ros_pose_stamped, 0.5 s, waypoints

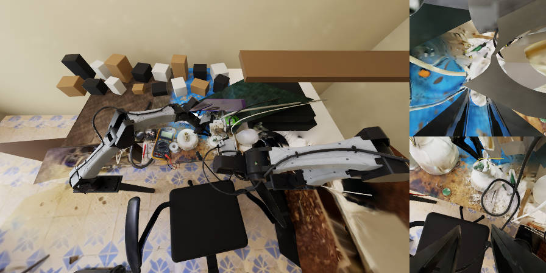R 97 -133 102, 45 21 -87, 41 -91 -1, 47. L 276 -75 31, -31 -74 -59, -95 19 26, 29. Camera -68 -34 657, 45 -2 -89, -1 -100 1
right_pose: {position: {x: 0.0967, y: -0.1332, z: 0.1020}, orientation: {x: -0.945, y: -0.202, z: -0.250, w: 0.056}}
right_gripper: {position: 0.0468}
left_pose: {position: {x: 0.2755, y: -0.0746, z: 0.0309}, orientation: {x: 0.611, y: -0.650, z: 0.186, w: 0.412}}
left_gripper: {position: 0.0290}

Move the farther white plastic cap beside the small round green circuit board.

right_pose: {position: {x: 0.0966, y: -0.1334, z: 0.1019}, orientation: {x: -0.945, y: -0.203, z: -0.250, w: 0.056}}
right_gripper: {position: 0.0473}
left_pose: {position: {x: 0.3007, y: -0.0354, z: 0.0720}, orientation: {x: 0.619, y: -0.633, z: 0.188, w: 0.424}}
left_gripper: {position: 0.0000}
